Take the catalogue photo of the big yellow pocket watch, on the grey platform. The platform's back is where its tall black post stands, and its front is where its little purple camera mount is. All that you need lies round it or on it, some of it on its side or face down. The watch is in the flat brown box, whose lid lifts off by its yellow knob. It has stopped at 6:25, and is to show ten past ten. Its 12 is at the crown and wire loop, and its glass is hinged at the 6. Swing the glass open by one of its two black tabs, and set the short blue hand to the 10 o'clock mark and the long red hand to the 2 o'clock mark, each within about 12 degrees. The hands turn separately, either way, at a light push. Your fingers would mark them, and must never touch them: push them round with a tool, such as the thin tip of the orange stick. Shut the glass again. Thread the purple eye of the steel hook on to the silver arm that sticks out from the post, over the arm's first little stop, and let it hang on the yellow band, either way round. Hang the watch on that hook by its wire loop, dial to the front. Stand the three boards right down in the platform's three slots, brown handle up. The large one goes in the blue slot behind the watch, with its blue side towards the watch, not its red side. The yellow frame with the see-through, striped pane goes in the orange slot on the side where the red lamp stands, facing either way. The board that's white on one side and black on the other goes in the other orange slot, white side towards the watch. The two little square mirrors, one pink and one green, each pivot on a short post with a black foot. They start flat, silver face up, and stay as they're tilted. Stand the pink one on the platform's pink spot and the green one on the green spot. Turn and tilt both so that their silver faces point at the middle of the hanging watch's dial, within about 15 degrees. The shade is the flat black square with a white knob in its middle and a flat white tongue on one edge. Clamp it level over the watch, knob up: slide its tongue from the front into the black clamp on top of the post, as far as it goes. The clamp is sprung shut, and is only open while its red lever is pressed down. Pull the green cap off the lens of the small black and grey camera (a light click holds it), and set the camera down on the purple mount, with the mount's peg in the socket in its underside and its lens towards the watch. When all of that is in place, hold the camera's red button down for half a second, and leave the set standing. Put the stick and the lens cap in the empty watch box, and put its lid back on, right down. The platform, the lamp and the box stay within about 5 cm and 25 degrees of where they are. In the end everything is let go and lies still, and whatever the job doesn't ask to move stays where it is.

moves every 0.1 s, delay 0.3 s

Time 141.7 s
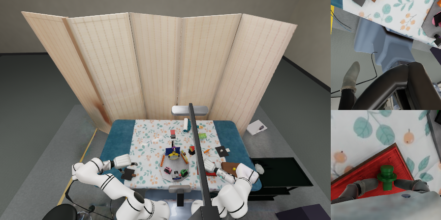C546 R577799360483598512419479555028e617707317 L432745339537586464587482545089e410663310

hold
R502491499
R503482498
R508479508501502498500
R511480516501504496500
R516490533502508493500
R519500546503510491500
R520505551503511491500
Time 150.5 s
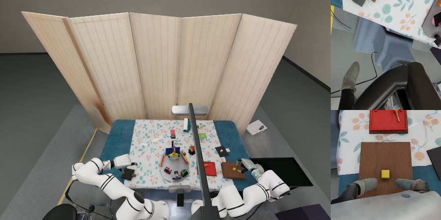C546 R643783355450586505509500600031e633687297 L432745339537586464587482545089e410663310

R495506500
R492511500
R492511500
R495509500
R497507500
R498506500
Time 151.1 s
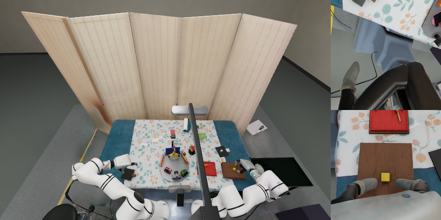C546 R641786355450587505508500600031e633688297 L432745339537586464587482545089e410663310

R499505500
R498506500
R498506501
R498505500
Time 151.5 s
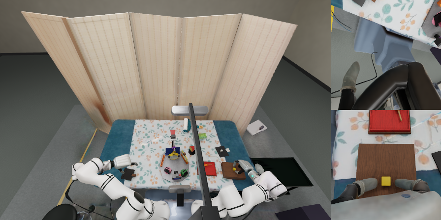C546 R639789355450586505509500600031e633691297 L432745339537586464587482545089e410663310

R500502500
hold
hold
hold
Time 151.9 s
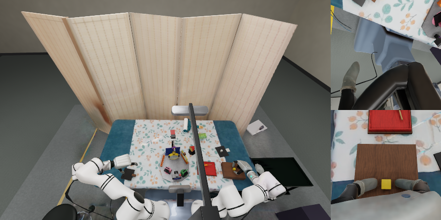C546 R638791355450586504508500600031e633692297 L432745339537586464587482545089e410663310

R502500500501501500466
R501500500501502499466
R501500500501501499490
R500499500500500500490
R500490500500500500490
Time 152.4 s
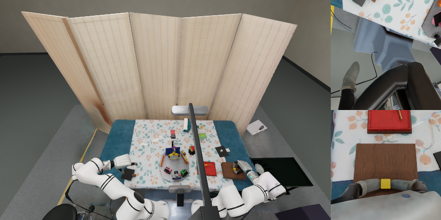C546 R638791355450587506509499600015e633692297 L432745339537586464587482545090e410663310

R499482500
R491475501
R481472502
R464475505502500501490
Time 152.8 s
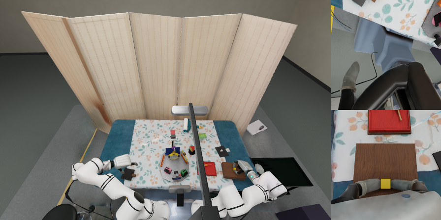C546 R638789355450586506510499599015e633690297 L432745339537586464587482545090e410663310

R451479506
R442485508
R443488511
R443494511
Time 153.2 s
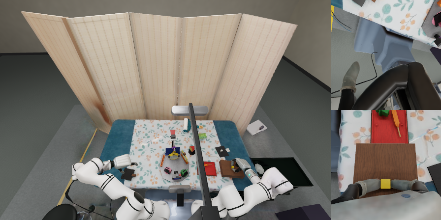C546 R628780355451587506509498600015e633679298 L432745339537586464587482545090e410663310

R444498512
R449502512500500502490
R454503512
R461504510499500501490
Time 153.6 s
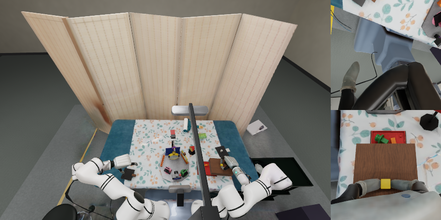C546 R605776358452587506509498600015e631676302 L432745339537586464587482545090e410663310

R464504508
R480502505
R492500501
hold
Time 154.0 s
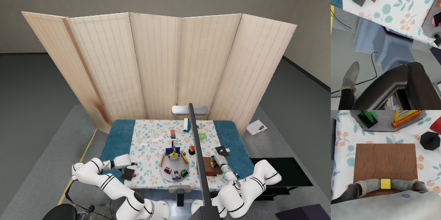C546 R588778362451587506509498600015e628683309 L432745339537586464587482545090e410663310

hold
hold
R499502499
R499505499
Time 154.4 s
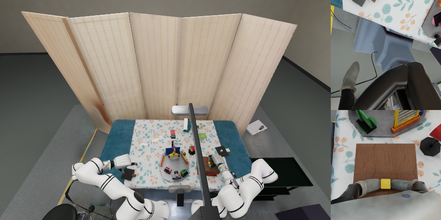C546 R585778363450586506509499600015e627685311 L432745339537586464587482545090e410663310

R500507499499500500490
R501506499
R501506499
R500507499
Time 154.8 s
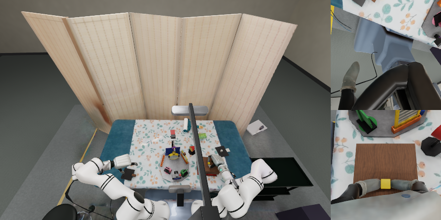C546 R584780363450586505509499600015e627686311 L432745339537586464587482545090e410663310

R500507499
R500506499
R500506499
R500507499
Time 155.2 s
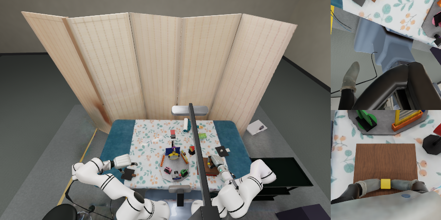C546 R585782362450587505509500600015e627688311 L432745339537586464587482545090e410663310

R500507500
R500506499
R500506499
R500507499
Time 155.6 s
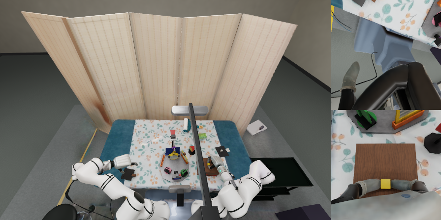C546 R585784362450587505509499600015e626690311 L432745339537586464587482545090e410663310

R500507499
R500506499
R500506499
R500507499
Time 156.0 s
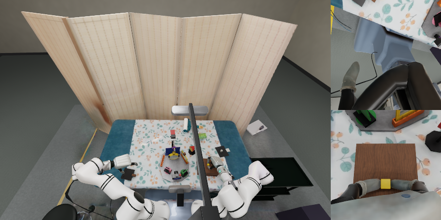C546 R585787362450587505509499600015e626692311 L432745339537586464587482545090e410663310

R500508499
R500506499
R500503499
R500500500
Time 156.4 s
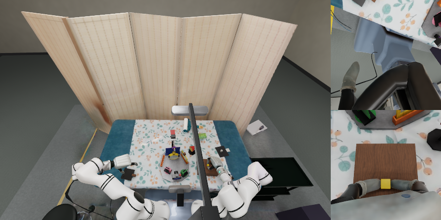C546 R585789362450586505509499600015e626694311 L432745339537586464587482545090e410663310

hold
hold
hold
hold
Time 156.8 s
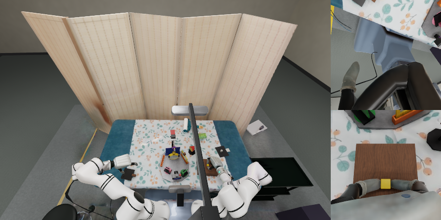C546 R585790363450586505509499600015e625695311 L432745339537586464587482545090e410663310

R500501499500500500526 L500512502502494505460
R500501499501500500526 L500524503504487509460
R500500500501500500516 L499533503504482512471
R501500501500500500505 L499538504505479514488
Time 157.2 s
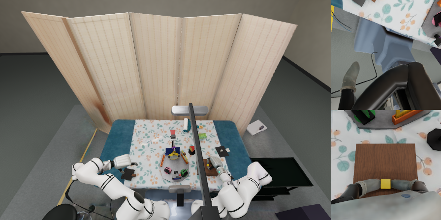C546 R585790363450586505509499600016e625695311 L432746340536587465587482546080e410663310

R505493500 L500538503505479514500
R508486499 L501537502505479513500
R511479501 L501535501504480511500
R512475503 L503534499503481508500
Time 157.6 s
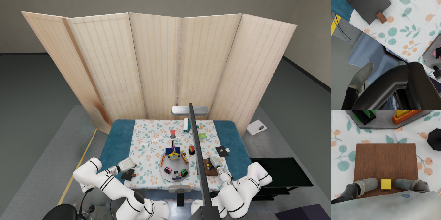C546 R585789363450586505509499600030e626694311 L432760342524595482576493565039e410660308

R513467513 L503533500504482509500
R513462522 L504533501504482509500
R514459527 L505536502505481509500e496570496
R513460527 L505539502506480510500e506583492
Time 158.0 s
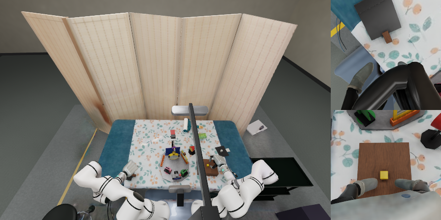C546 R590781364450586505509500600030e627684310 L430774344507600495557500582039e406671308

R510467522 L506532500504483507500
R508474518 L505523501503487505500
R505487509 L502516502503491504500
R502496504 L502513501502493503500
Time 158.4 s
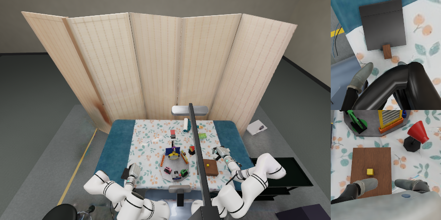C546 R594765374450586505509499600030e625666310 L431788346490599502534501594039e406698307

L500506500501496502500
hold
hold
hold
